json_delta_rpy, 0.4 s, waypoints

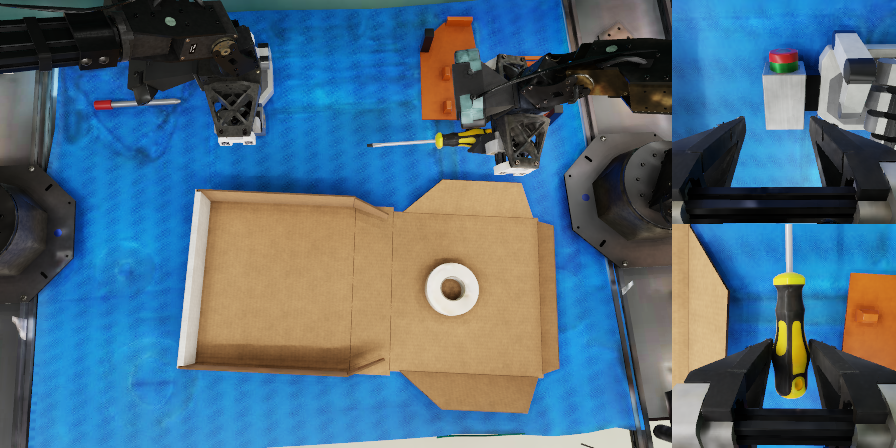R 92 -223 65, 2 34 -94, 100 0 2, 25. L 149 103 66, -1 1 -100, 100 -1 -1, 44. Camera -170 -7 771, 20 -1 -98, -6 -100 0

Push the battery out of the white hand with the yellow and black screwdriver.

{"right": {"position": {"x": -5.6, "y": -64.4, "z": -17.3}, "rotation": {"roll": -2.8, "pitch": 0.6, "yaw": -0.2}, "grip": 0.00}, "left": {"position": {"x": 4.9, "y": 5.1, "z": 37.8}, "rotation": {"roll": -1.3, "pitch": -0.6, "yaw": -9.5}, "grip": 0.73}}
